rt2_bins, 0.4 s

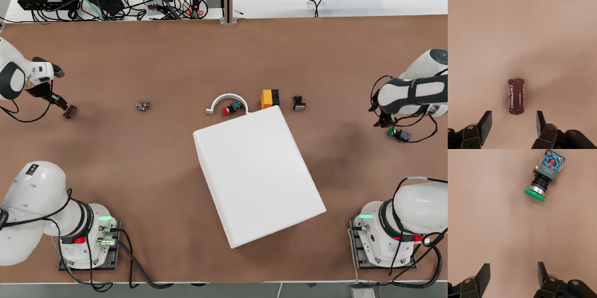R 382 -550 97, -1 1 -100, -100 -8 1, 64. L 461 709 90, 0 1 -100, -45 -89 -1, 60. Camera -90 22 1040, 35 1 -94, -1 -100 -2

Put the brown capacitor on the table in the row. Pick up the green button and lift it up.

0 117 90 125 127 128 90 72 128 128 128 128 128 128 84
